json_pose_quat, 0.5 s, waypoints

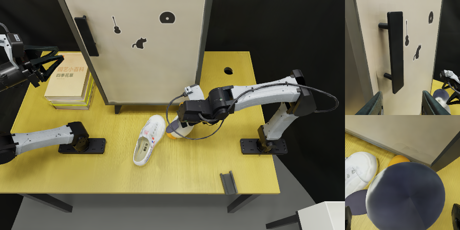R 66 -72 211, 55 28 -78, 44 -90 -1, 98. L 56 321 522, 57 -82 0, -82 -57 0, 37. Camera -414 0 998, 51 0 -86, 0 -100 0
{"right": {"position": [0.066, -0.072, 0.211], "rotation": [0.078, -0.920, -0.214, -0.320], "gripper": 0.098}, "left": {"position": [0.056, 0.321, 0.522], "rotation": [0.328, 0.626, -0.326, 0.628], "gripper": 0.037}}

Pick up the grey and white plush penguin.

{"right": {"position": [0.088, -0.065, 0.184], "rotation": [0.075, -0.922, -0.221, -0.311]}, "left": {"rotation": [0.328, 0.627, -0.326, 0.627], "gripper": 0.036}}
